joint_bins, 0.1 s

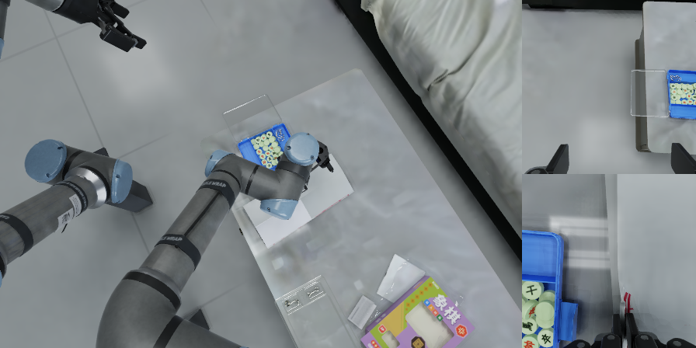R joints -51 -120 -96 -54 90 35, 576 -14 42, 0 0 -100, 5 -100 0, 9. L joints -43 -53 -110 -86 70 41, 370 371 423, 48 1 -88, 3 -100 1, 88. Camera 393 -162 984, 11 21 -97, 88 -47 0

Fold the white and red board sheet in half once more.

128 128 128 128 128 128 0 128 128 128 128 128 128 255
